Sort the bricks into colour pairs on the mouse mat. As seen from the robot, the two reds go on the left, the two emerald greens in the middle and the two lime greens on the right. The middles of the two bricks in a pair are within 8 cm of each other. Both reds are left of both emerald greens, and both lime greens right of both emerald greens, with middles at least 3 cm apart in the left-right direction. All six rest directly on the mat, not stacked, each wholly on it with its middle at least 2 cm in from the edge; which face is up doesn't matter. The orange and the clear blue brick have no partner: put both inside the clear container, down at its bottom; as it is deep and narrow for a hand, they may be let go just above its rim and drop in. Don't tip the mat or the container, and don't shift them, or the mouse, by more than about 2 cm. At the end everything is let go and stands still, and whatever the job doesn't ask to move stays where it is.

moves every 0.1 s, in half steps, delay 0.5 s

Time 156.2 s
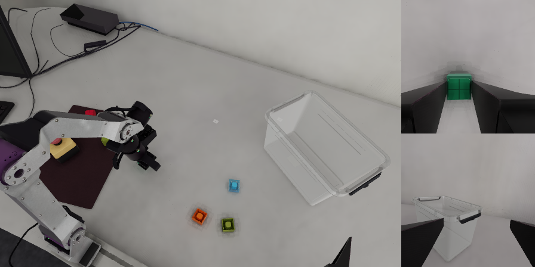C558 R581629268544501590589488457089 L455682339509599513580500440031

L498488505
L499496503
L499498503
L499498503
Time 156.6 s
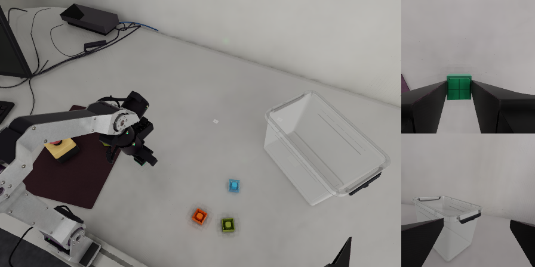C558 R581629268544501590589488457089 L455671339509599513580500440031

L499498503
L499498503
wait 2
L483498511500498500490
L468498520500496500490
L441498535500490500490
L423498544498486501490
L398498556498480501490
L385500565497476499490
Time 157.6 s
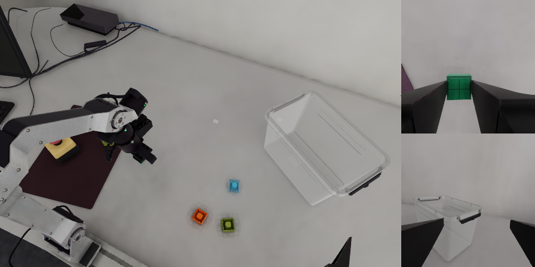C558 R581629268544501590589488457089 L454670339510599514580501440031

L376504569497472499490
L375506572497472499490
L386520564497476499490
L397534559497480499490
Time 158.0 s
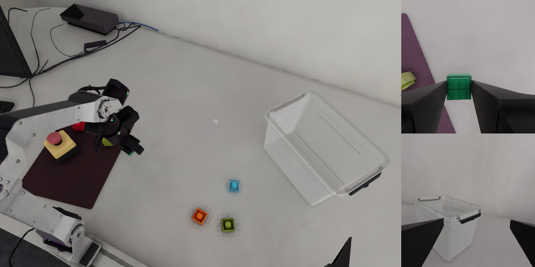C558 R581629268544501590589488457089 L443668347509598516582502443031

L431554540496488500490
L456566528496492500490
L483564511
L494554501
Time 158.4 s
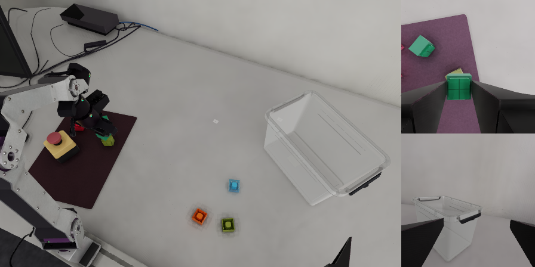C558 R581629268544501590589488457089 L418668361507598518591501458031

L500538496
L502528495
L501520493
L502516495
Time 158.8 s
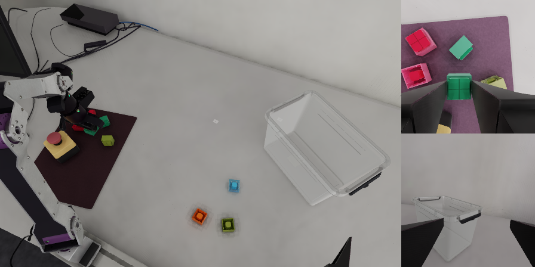C558 R581629268544501590589488457089 L409676368505598518593501463031

L502510495497500499516
L502506495497500499516
L502506495497500499514
L502506495
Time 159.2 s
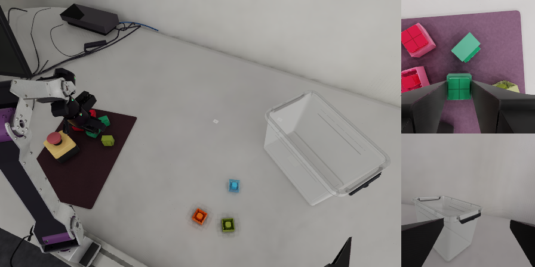C558 R581629268544501590589488457089 L408681369505598518593501464031

L502506495
L502506495
L502506495
L501504497
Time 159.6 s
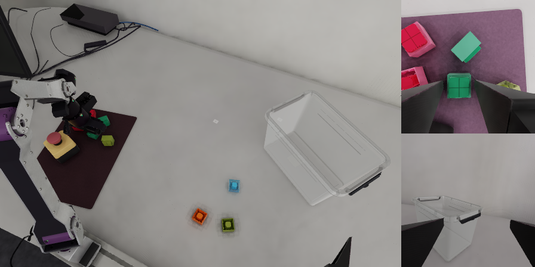C558 R581629268544501590589488457089 L408681369505598517593501464045

hold
hold
hold
hold
L500484500
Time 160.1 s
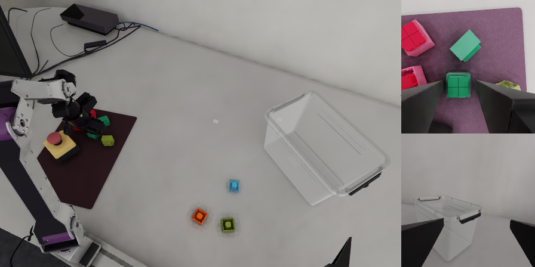C558 R581629268544501590589488457089 L408682368506598517593501464045

L499466498
L504438494503502501500
L506414499505504502500
L535420481507510501500
L561436466507516501500
L597462438504526500500
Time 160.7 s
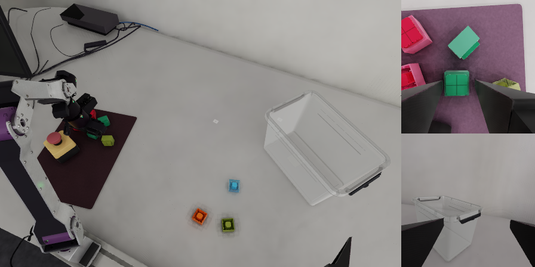C558 R581629268544501590589488457089 L408682367506599514593499464045

L615482420503532501500
L625492413503536501500
L625494413503538501500
L623494414503540501505
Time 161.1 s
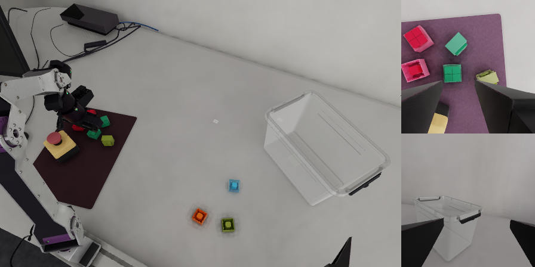C558 R581629268544501590589488457089 L412670364506599515592500460045

L621494415503544501505
L621496415503546501500
L623496414502546499500
L623498414502546499500
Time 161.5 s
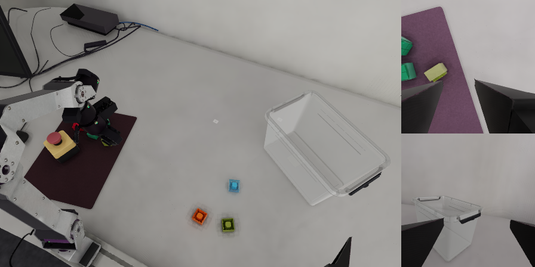C558 R581629268544501590589488457089 L433667349510599513582499443045

L623498414504546498500
L622498412503546501500
L622498412503544501500
L625500415502542499500
